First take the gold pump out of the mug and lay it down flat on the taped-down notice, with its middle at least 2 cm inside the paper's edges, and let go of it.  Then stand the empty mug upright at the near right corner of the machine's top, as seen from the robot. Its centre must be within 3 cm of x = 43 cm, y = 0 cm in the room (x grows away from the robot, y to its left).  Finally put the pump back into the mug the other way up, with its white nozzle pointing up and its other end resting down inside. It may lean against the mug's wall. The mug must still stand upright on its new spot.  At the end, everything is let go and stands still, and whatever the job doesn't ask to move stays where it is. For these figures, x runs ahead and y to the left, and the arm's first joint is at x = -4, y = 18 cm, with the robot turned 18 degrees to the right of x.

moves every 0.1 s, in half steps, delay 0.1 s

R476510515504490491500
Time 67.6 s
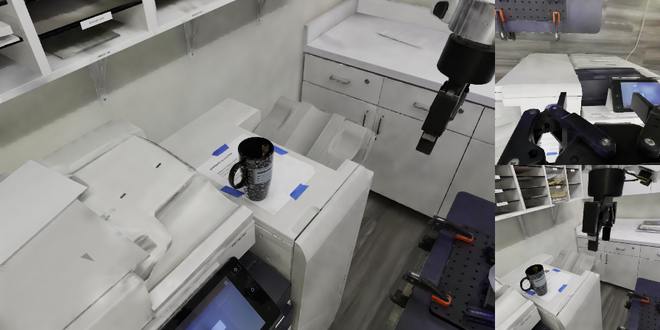C542 R573600374487599492442486420087e695547341

R452518529509480480500
R449518531511478480500
R429522538512474474500
R417524544513470472500
R425518539512474476500
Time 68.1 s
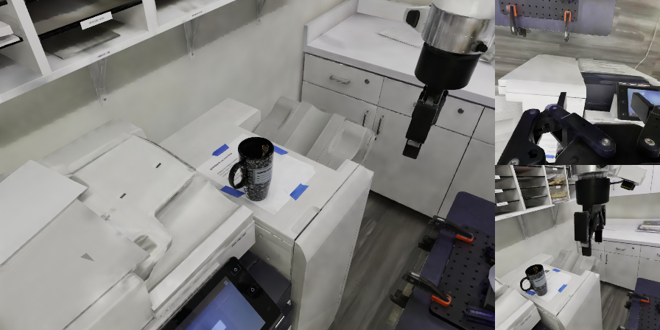C542 R569604377498600497449496414087e686541345

R417522544512472474500
R414524549513470472500
R423520545512472476500
R421522545510472476500
R418526548511470474500
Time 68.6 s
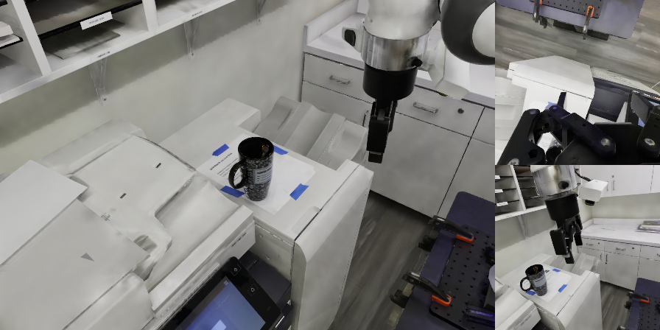C542 R557610384513599506464510407087e665532353

R428520542510474476500
R426522544511472472500
R423524545511472470500
R430520541511474472500
R424522543509474471500
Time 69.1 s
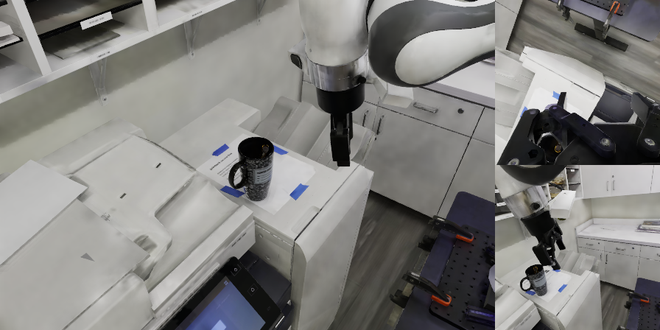C542 R545616391525595517482522404087e645530362

R421524545510472469500
R426518542509474473500
R422522541509474471500
R418524542511472470500
R423520537511476472500
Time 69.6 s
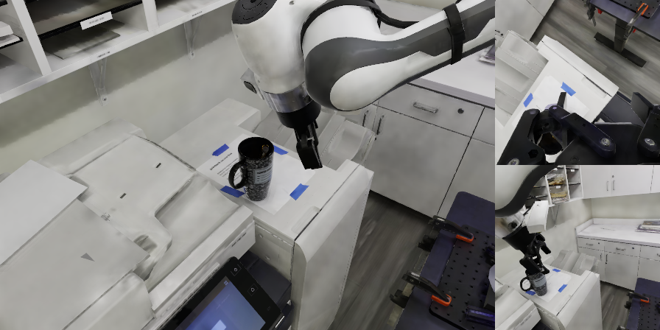C542 R533622399536589529502530405087e625534371

R417522535511474472500
R414524539511474472500
R421520536511476474500
R419522538511476472500
R420522540511476472500
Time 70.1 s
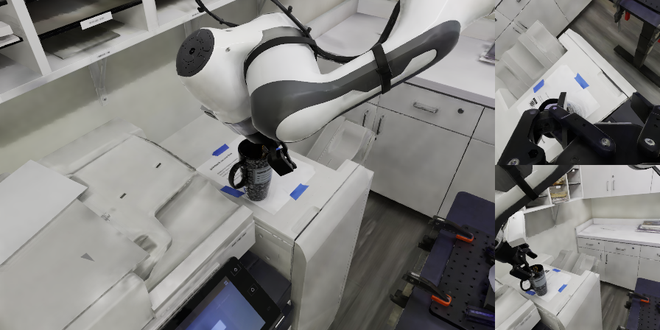C542 R520628405544579542522536409087e606543376

R425520539511478474500
R444512527507484481500
R453510525506488483500
R461502525506488485500
R465498526506488485500
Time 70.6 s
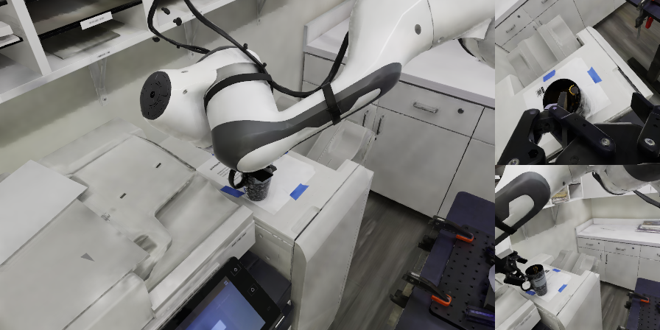C542 R510634411547571552538537415087e592555378

R468498521505490487500
R473498518505492489500
R477498517505492489500
R480496516504494491500
R482496516504494491500
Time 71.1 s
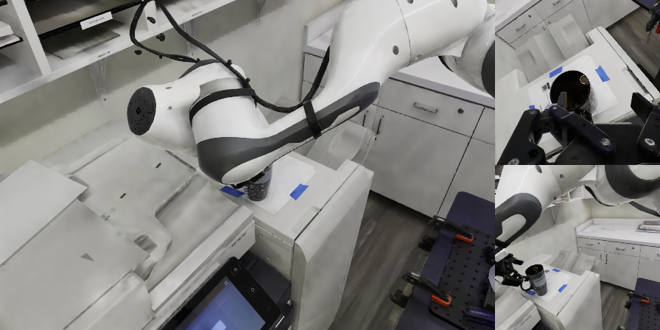C542 R505636414548567556545536418087e587561377

R482494516506494491500
R485492513506494493500
R489490510504496493500
R495488505503498495500
R497486505
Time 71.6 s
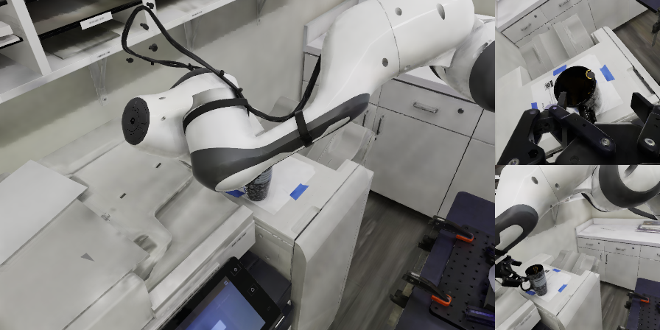C542 R503638415549565558548536420087e584564377

R497484505
R497484505
R497488503
R498494501
hold
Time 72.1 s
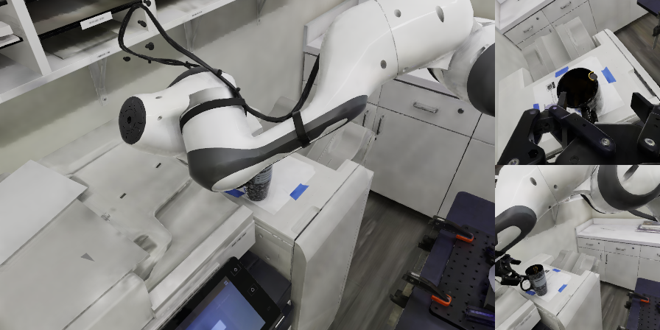C542 R502636416549564559549536420087e584565376

hold
hold
hold
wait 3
R520506517500500502491
R539514534498498501491
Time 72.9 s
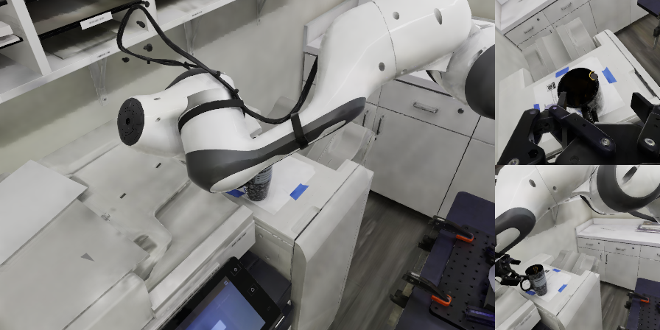C542 R502636416550563559549536421086e584565376

R551522543497498503485
R555528546497498505492
R549526537499498506485
R542524523499498506491
R533520510498498508485
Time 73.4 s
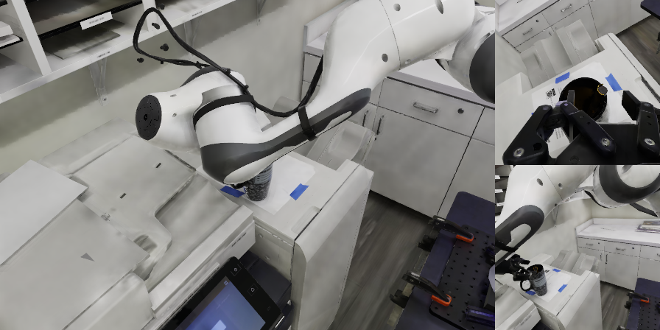C542 R508640424551563559549535420064e587562380

R526520504500498508492
R520514501500498508484
R516510500500500508491
R513508499500500508460
R511506498500500508460
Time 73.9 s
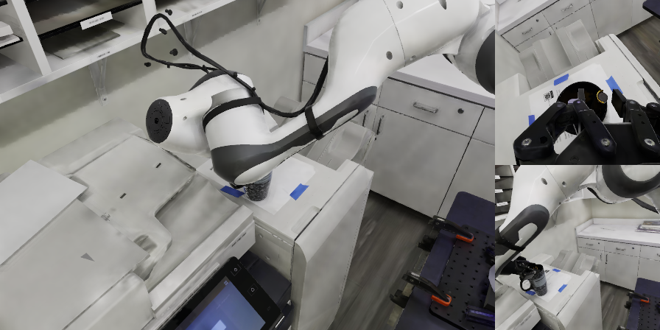C542 R510642425550563559550534421041e588560381

R511506498500500508460
R511504498500500508469
R511504498499500506479
R513504497499500504484
R511506497498500501484
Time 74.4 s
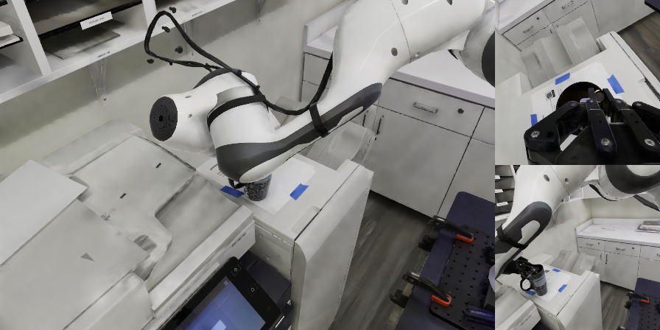C542 R511642426548564560549536421016e590558381

R507506496498500500484
R503506495
R499504496
R497504495
R497504495
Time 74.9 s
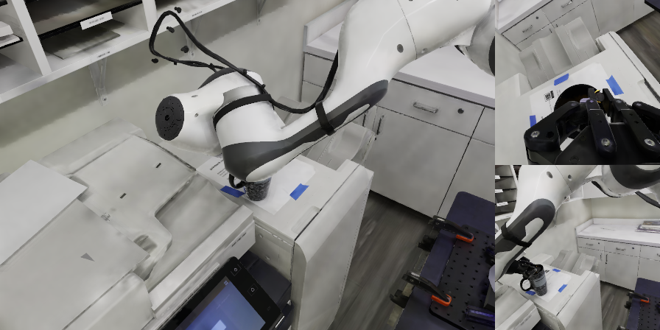C542 R512643426548565559549536421016e592556381

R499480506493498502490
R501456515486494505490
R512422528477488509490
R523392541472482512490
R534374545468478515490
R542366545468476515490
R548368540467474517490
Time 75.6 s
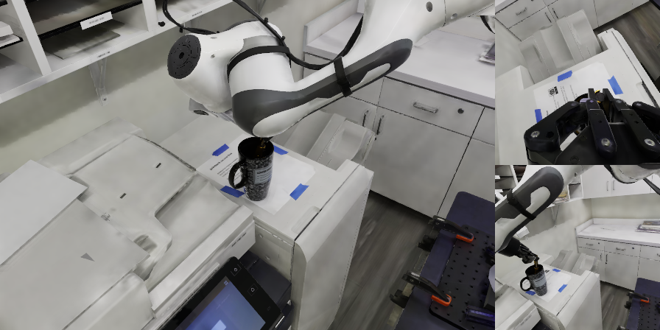C542 R513629431539576551551528419016e602548382

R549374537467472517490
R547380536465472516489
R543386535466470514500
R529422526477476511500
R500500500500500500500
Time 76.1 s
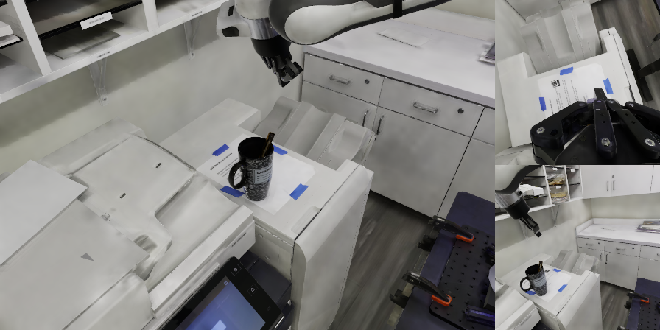C542 R521605438523590537559517421000e620537380

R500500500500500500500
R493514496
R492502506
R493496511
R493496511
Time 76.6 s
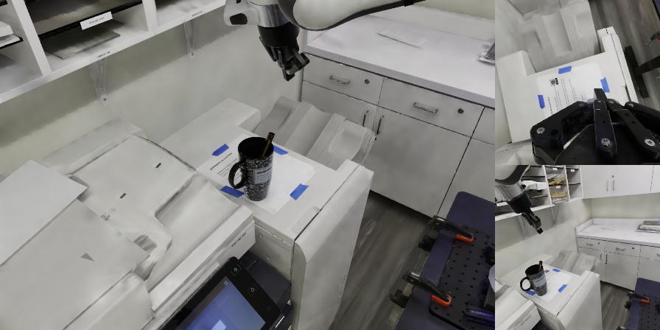C542 R523603437522591535559516421000e622535379

R481520503503496497540
R468544496504494493540
R455570489505494489540
R445586482507494487540
R447578483507496489540
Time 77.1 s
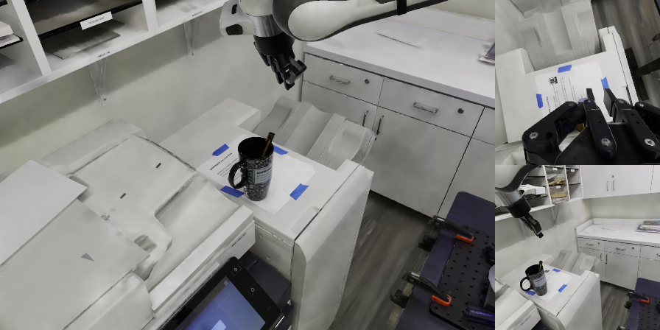C542 R520608436524590536561515422025e620537380

R445576482507496489540
R448568485507496489540
R451560488509496490540
R463542493506498493531
R466534494506500493522
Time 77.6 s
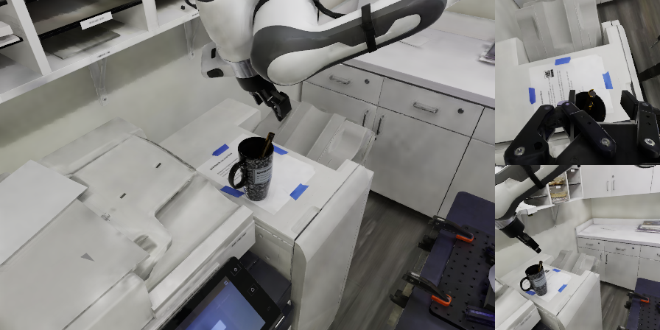C542 R513623432528588539565513425070e610542383

R472528495505500495514
R474524496506500493505
R479524495506500493500
R481520495506502493500
R484518496506502493500
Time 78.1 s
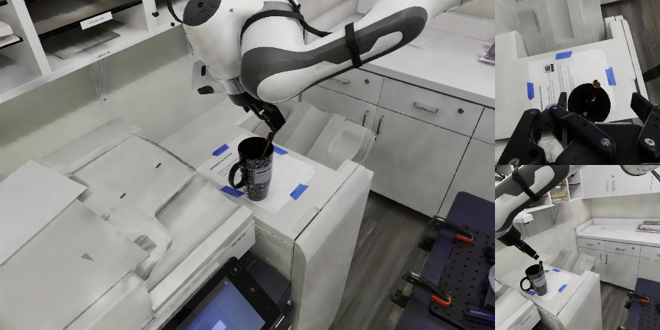C542 R509628431529587541567512426087e606545384

R486514497506502493500
R489514495506502493500
R489514495506502493500
R493508496506502493500
R496504499506502493500
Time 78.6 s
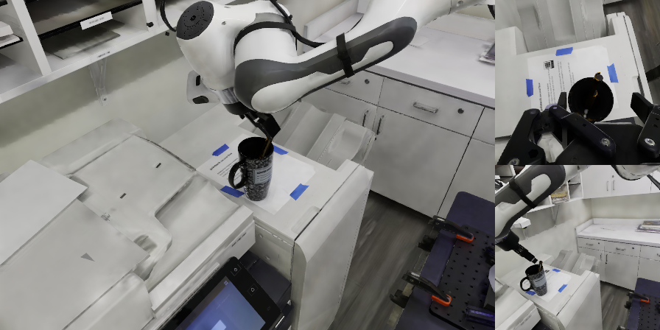C542 R507632430530586541567512427087e603547385

R500498502505504495500
R501496502505504495500
R501494502505504495500
R502496500505504495500
R500498500503502495500
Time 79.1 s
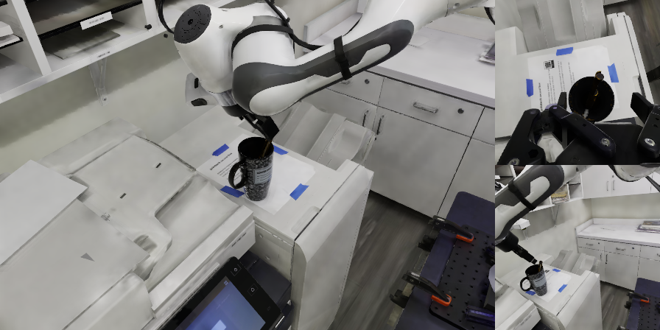C542 R506632430530585542567512427087e602548385

hold
hold
hold
hold
hold
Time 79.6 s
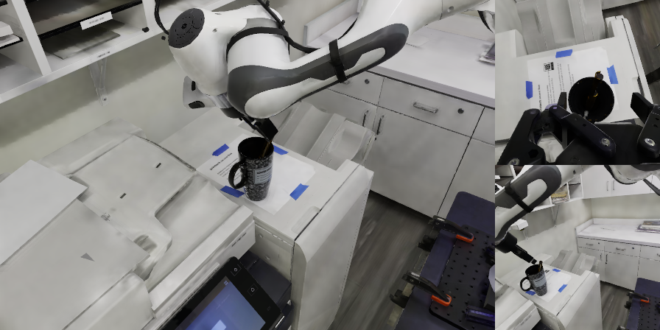C542 R506632430532584543567512426087e600549385

hold
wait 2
R519516507502500500491
R532530514504502501491
R537536515505502503493
R537540517505500505492
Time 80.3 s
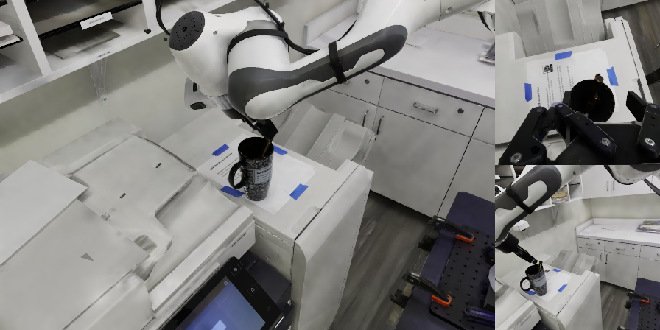C542 R508634431534584543566512426078e600549385

R533536516504498507492
R532528514502498507494
R526518511502498507500
R521516507502498507491
R517514506502498507491
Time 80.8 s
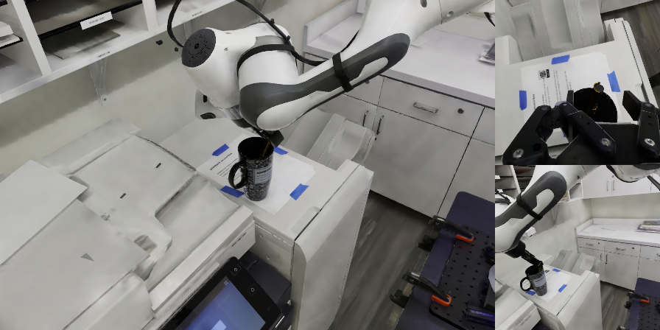C542 R512640434535583544565513425069e602548386

R515516506502498507494
R513514505501498506500
R513514507501498506492
R513514507501498506491
R511512507501496506483
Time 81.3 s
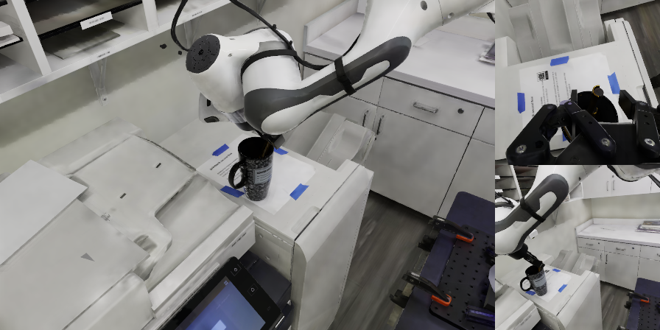C542 R513643435535582545565513425056e602548386

R509510504501496506491
R508506502501496506460
R508504502500498508460
R506502501500498508460
R508502502501498506469
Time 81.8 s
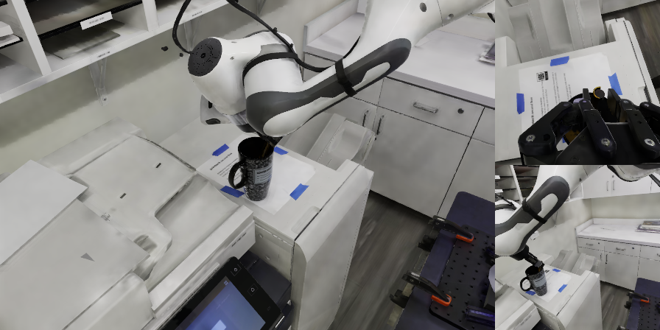C542 R514644435534582545565514425026e603548386

R510500500499498504479
R509502498500498502483
R507502498500500502484
R502502499500500500484
R500502498
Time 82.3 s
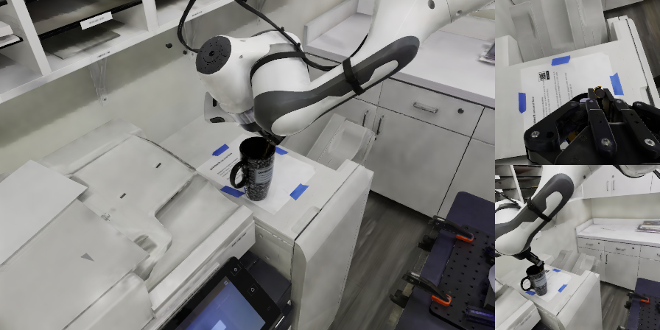C542 R515644436532583546566516426016e605546386

hold
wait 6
R493474502
R487448501498500500490
R491410510491498502490
R498378518486494505490
